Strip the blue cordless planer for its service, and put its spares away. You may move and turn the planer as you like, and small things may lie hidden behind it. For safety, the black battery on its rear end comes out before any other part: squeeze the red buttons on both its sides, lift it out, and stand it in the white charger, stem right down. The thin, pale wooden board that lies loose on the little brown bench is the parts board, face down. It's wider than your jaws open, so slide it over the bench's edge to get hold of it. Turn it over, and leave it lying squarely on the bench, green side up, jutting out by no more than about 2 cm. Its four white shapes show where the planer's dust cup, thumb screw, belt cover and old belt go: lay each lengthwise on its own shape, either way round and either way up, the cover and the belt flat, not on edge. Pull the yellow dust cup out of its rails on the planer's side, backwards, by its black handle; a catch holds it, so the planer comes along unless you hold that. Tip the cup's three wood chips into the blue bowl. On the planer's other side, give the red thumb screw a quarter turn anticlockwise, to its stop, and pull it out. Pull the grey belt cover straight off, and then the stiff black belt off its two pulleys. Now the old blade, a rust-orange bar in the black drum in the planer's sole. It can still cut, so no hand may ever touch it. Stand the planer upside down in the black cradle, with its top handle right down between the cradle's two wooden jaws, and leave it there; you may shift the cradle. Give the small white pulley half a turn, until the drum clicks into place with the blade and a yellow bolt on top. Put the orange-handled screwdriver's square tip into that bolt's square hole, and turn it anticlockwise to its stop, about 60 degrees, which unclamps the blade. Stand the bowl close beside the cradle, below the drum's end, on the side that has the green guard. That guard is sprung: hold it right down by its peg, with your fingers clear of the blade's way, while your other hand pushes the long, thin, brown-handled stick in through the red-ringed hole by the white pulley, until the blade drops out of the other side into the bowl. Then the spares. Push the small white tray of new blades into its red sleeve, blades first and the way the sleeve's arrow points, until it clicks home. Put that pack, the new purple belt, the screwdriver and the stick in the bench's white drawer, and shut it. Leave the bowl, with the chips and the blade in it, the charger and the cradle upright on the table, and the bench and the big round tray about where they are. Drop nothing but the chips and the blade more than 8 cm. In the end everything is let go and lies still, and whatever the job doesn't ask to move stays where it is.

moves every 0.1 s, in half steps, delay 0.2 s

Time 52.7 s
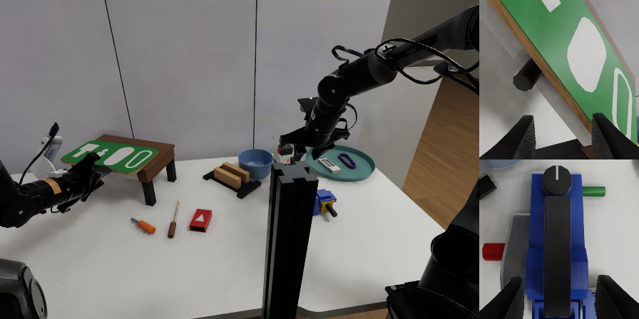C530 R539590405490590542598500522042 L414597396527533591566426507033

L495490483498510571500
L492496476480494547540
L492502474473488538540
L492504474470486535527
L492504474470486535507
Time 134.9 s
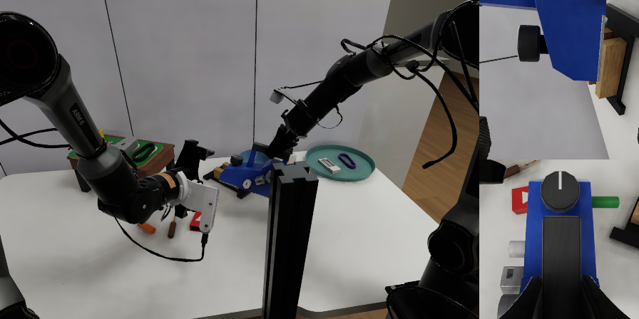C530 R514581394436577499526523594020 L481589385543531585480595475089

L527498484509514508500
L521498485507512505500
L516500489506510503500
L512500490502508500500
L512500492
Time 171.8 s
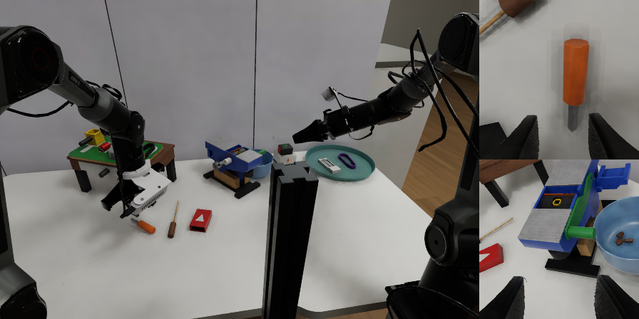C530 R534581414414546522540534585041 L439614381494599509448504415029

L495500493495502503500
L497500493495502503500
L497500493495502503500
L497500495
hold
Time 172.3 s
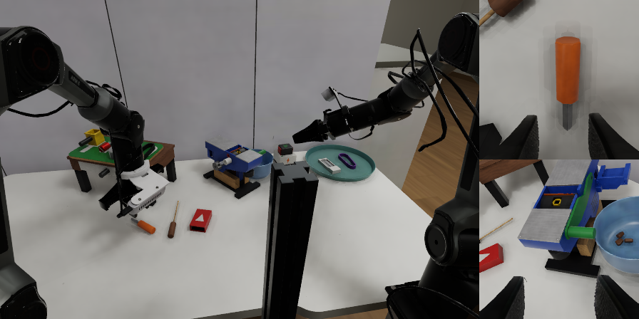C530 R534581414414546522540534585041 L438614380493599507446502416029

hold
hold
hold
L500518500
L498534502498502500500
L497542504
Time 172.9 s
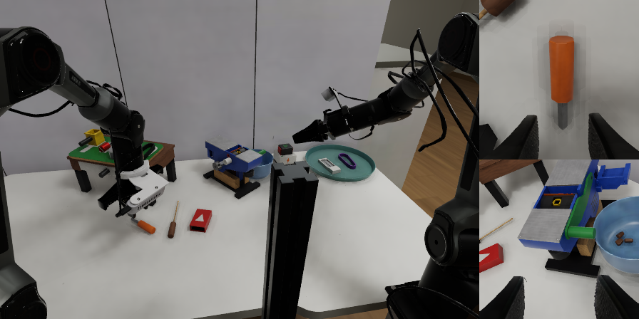C530 R534581414414546522540534585041 L438614380492600506446500416029

L499530504
L499524504
L498524502
L498524500
L498524498
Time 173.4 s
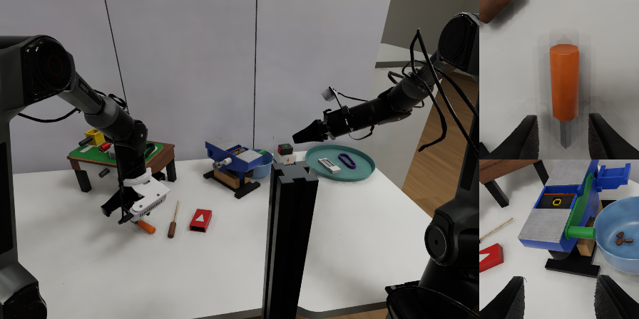C530 R534581414414546522540534585041 L438620381492600505445500416029

L498522498
L498522498500502498500
L498522500
L498516498
L498510498
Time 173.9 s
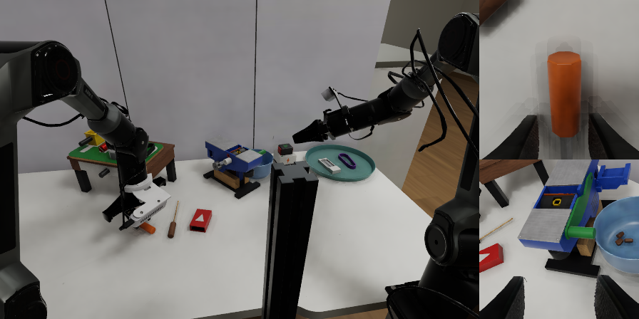C530 R534581414414546522540534585041 L438624381492600505444499417029

L500506498
L500504498
L501504496
L501504496
L500504498
hold
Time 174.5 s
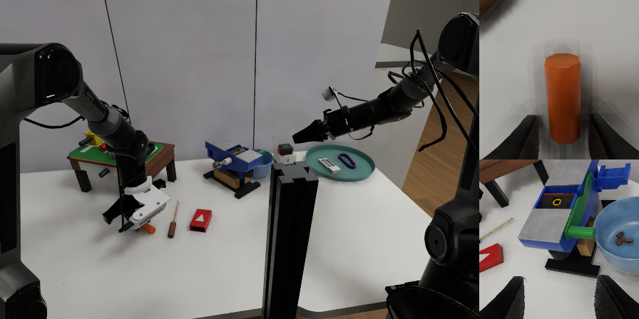C530 R534581414414546522540534585041 L437625381492600504444499417029

hold
hold
hold
hold
L500500498500500500470
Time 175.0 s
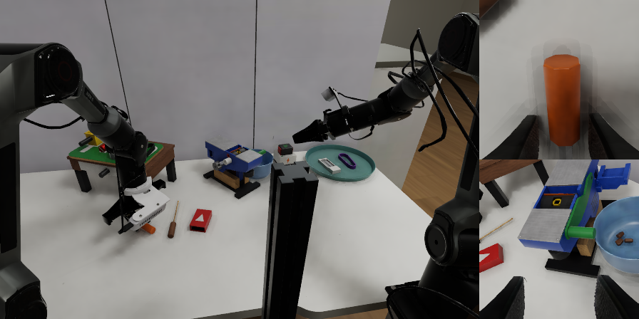C530 R534581414414546522540534585041 L437626381493600505444500417029

L500500498500500500470
L500500500500500500484
L500500500500500500484
L500500500500500500484
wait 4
R484500477507500485500 L500470500
R467498454513502470500 L500442498
R458500438519504459493 L513438496507496497490
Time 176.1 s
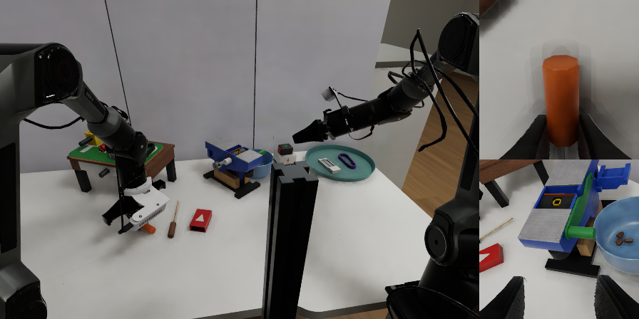C530 R534580413414546523540533585041 L437626381493600505444500417016

R461504434522506455493 L526446501515494495490
R466508437524508453495 L549464498526490490490
R468510438524510453500 L572476492535486486490
R468512438528510458500 L586482495542484479490
R470512440531510463500 L588484497545484477490
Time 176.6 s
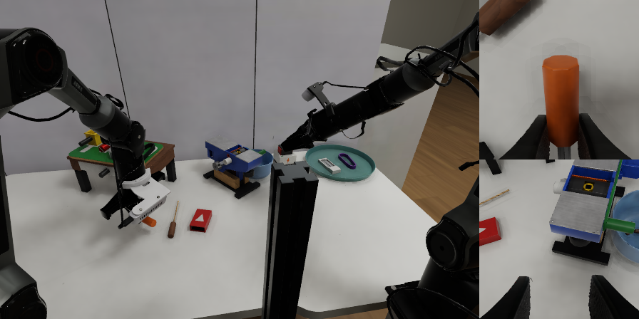C530 R525579401427561530546512588035 L439618379494599509446504416016

R473514447535506472500 L587484501541488473490
R473514455540504481500 L589482501540490468490
R477512459539498486500 L589480503533494461490
R487506480528500493500 L566480505524498470490
R498498498517502497500 L539482509515502482490
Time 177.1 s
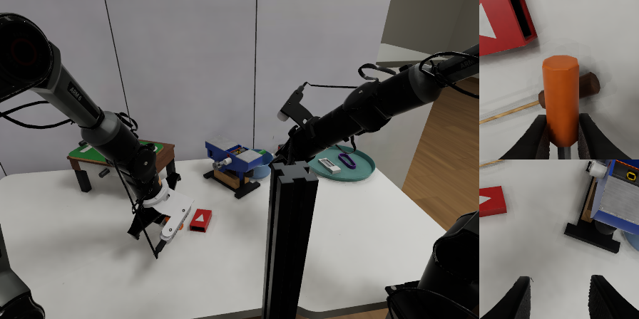C530 R517582386443570543545483587034 L455618375506594533458532415016

R502494511508504499500 L518482511508500491490
R502494511506504501500 L511484508505500495490
R504494511506504501500 L509486508505502497490
R504494511506504501500 L509486508
R503496507 L507488507
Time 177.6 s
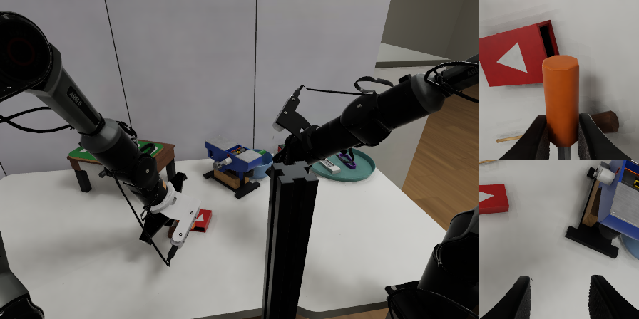C530 R515583382444567549543473586034 L462617375516590541463544418016

L507492505
L505494505
L503496505
L501498504
L501498504
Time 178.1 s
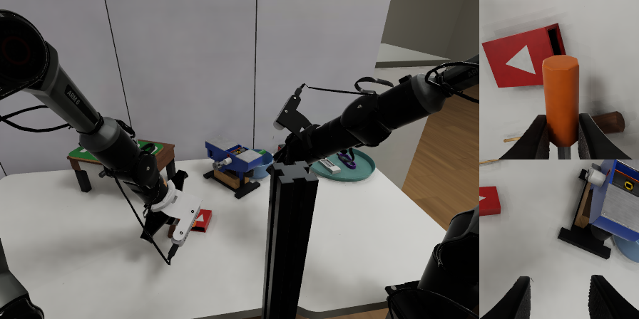C530 R516583383445566551545471585034 L463616375517589542463545419017

hold
hold
hold
hold
R494500487506494499500 L519494497506500491490
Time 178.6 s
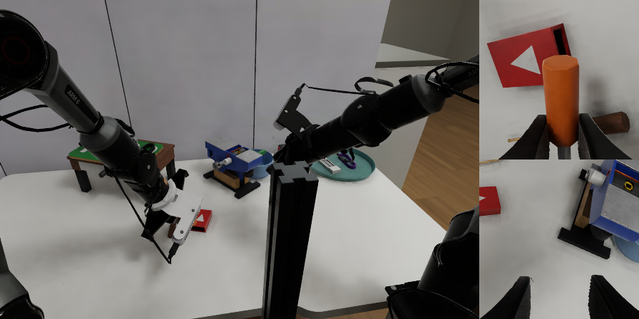C530 R516583383445566551545471585034 L464615376517589543463546419017

R486498473515488496500 L537488496511500482490
R484498465523484498500 L543484497514500478490
R488498478518488501500 L538488490506504477490
R488498478520488503500 L545486487505512472490
R484498475523482508500 L549484486502514466490
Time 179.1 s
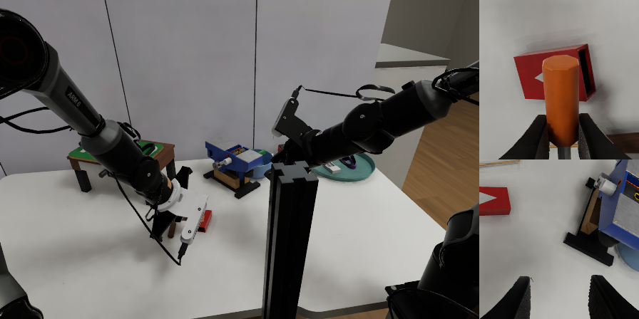C530 R514583380443563552540465585034 L468614377522585548467553422017

R481498468529476511500 L553478487501516460490
R480500466530472515500 L551474489497516457490
R478500466529468517500 L551476489493518458490
R475504467526466517500 L549476488489520459490
R475506469523464518500 L548476490487522459490
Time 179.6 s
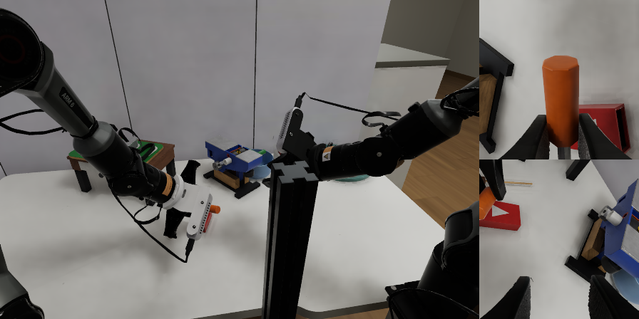C530 R511583373432550554529451582034 L479607376548573548475564428017

R474506473521464518500 L546472494484522461490
R474506475521462518500 L546470494483522460490
R482502485514474513500 L540472493482522464490
R491500492507486507500 L534476494483520469490
L528482493486516475490
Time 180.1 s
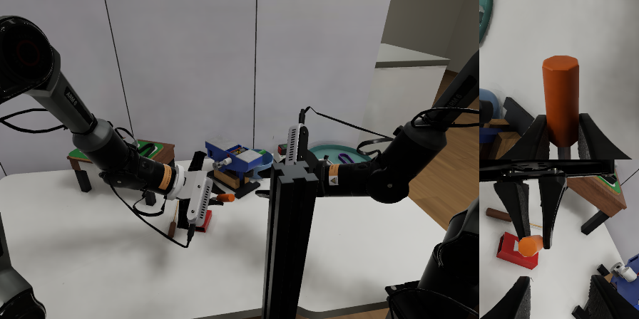C530 R506584367415533541515440579034 L489600376573559535482565427017

R503506505 L515492495489510484490
R503508505 L511496494490508486490
R503508505 L509498495490506488490
R502506502 L511496498490508488490
R502504502 L511496498490508488490
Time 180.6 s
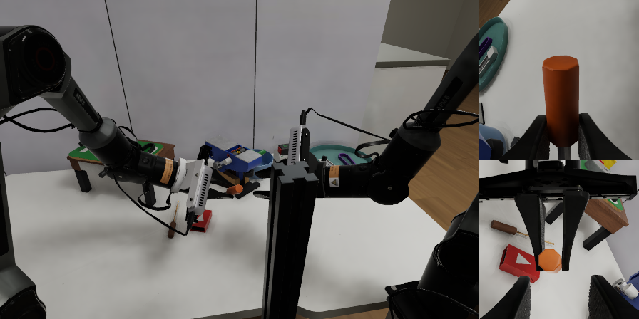C530 R506584367412530538513439578034 L494596376584549524485564425016

L511496498490508488490
L509496495490508488490
L505500497491504492490
L501504496493502495490
L498508498
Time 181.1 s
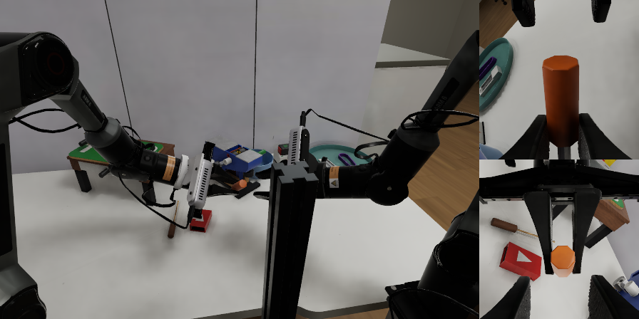C530 R506585367413530538513440579034 L497593376589542518486562423017

L496508497
L496508499
L496508497
L496506497
L498504498
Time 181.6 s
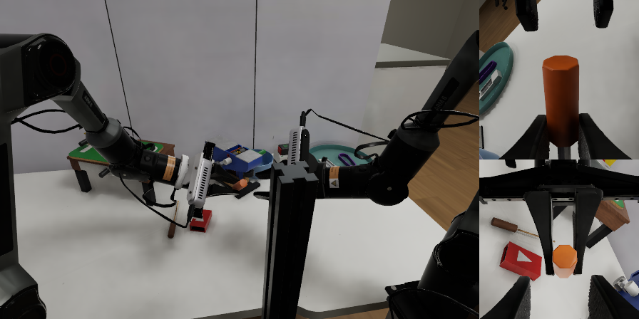C530 R506585367413530538513439579034 L498593376589541517486562423017

hold
hold
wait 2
R483504507
R471508513
R462506518
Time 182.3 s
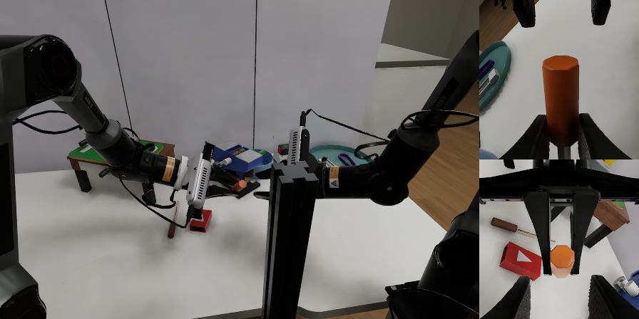C530 R506585367413531538513440579034 L497594375590541516486561422017

R469498515
R473496514502502502500
R474496512
R474496512
R476496512
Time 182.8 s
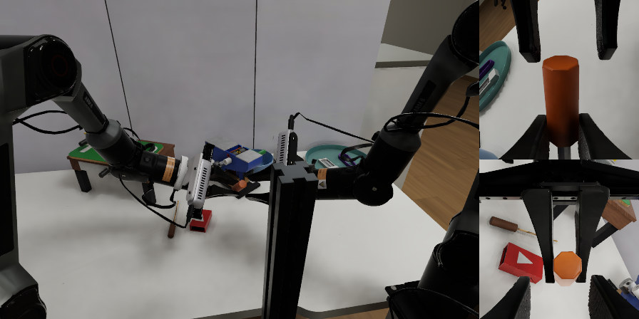C530 R502588369413532538513440579034 L497594375590541516486561422017

R478498512
R476500510
R476500510
R483498507
R489496504
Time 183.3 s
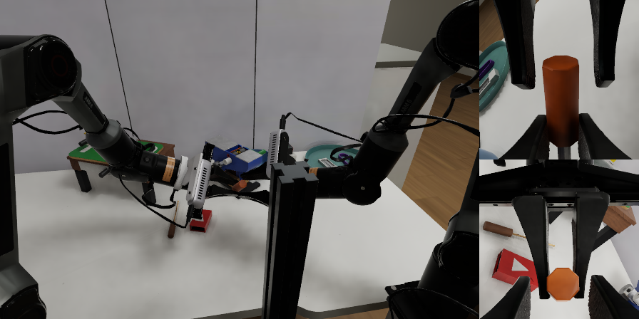C530 R498588371413531539514440579034 L497594375590541516486561422017

R491496503
R492498501
R492496501
R494496501
R495498503
hold
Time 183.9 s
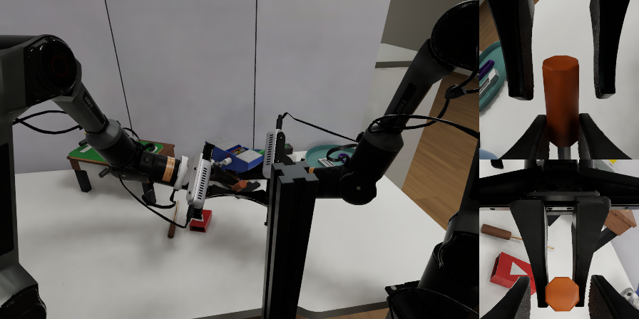C530 R497588371413531539514440579034 L497594375590541516486561422017

hold
hold
hold
R500500500500500500466
R500500500500500500466
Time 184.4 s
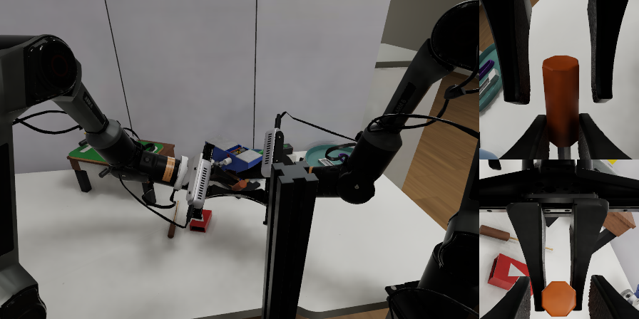C530 R496588372413531539514440579034 L497594375590541516486561422017

R500500498500500500480
R500498500500500500484
R500498500500500500484
R500498500500500500484
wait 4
L500500500502500500514
L500500500502500502514
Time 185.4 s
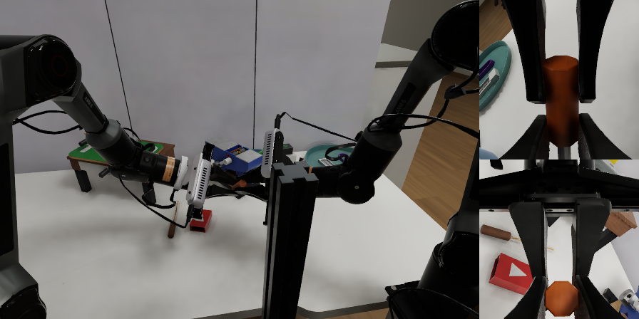C530 R496588372413531539513440579017 L497593375590541517487560421017

L500500500500500502511
hold
R500496502
L499500504
L472488499
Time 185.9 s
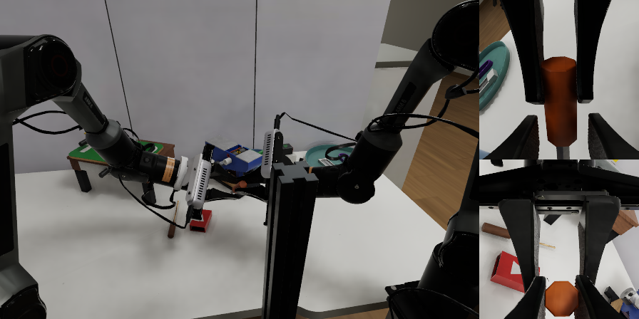C530 R496588372414532539513440579017 L497594375590542516486560421029

L444476494
L441472492
L444478496498486500500
L449486501494474501500
L448494509491462503506
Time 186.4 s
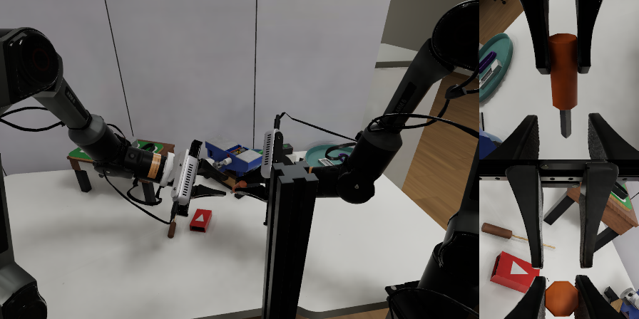C530 R496588372414532539513440579017 L489591375588543518487560421029

L446498521491454505506
R501492520488510500490 L445502527491450505500
R501484543473520501490 L445502527491448505500
R504482560464528500490 L445502527491448505500
R509486566458532499490 L445502527491448505500
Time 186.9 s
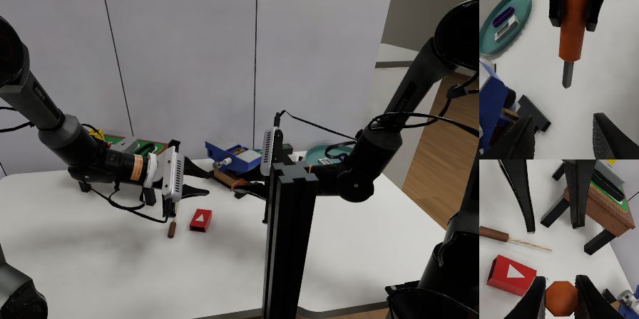C530 R496587373414531540515441579017 L480591377580547537505556417034

R511490565456534496490 L443502527491448507500
R511490563456534496490 L443502525491450507500
R512490561456534496490 L445502525491450507500
R512490561456534494490 L448504521491450505500
R510492559458534495490 L448504521491452505500
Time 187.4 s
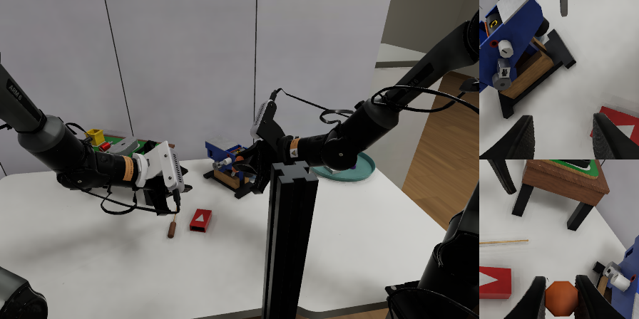C530 R495581386423541548534463587017 L468592382560554559532552420034

R510492559460536495490 L446504521489452506500
R510492557462538495490 L444502521487452506500
R510494557463540494490 L442502520487452506500
R511502553465542492490 L439498524485454504500
R512506549467544492490 L437494526485456504500
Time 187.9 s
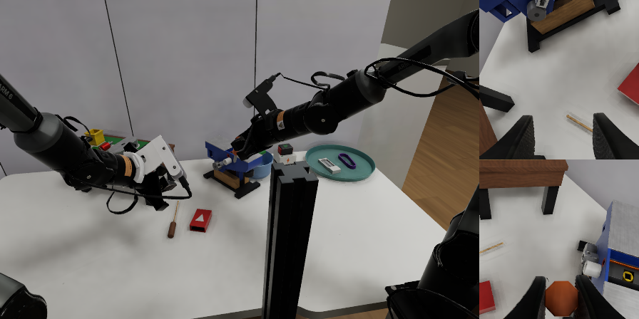C530 R495576399434554553554485583017 L457593386535562570555547431034

R510506546470546495490 L432492527484456501500
R509506544475548494490 L428492526482456499500
R509506542479548494490 L423492525479458494500
R509508540481550493490 L416494526475460490500
R510512526487534494490 L440498518483474493500
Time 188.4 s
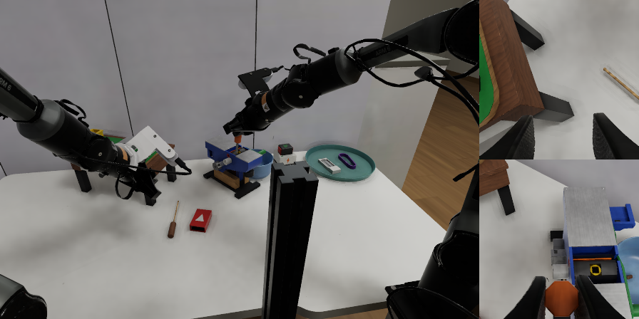C530 R496573410452565559577498564017 L443594390512571569573541445034

R510512522487534494490 L442502516482480487500
R510512524487534494490 L434506519481478480500
R508510522489532494490 L442504518485482483500
R510512522491534492490 L440504520485482479500
R510512524491536492490 L431506521486484477500
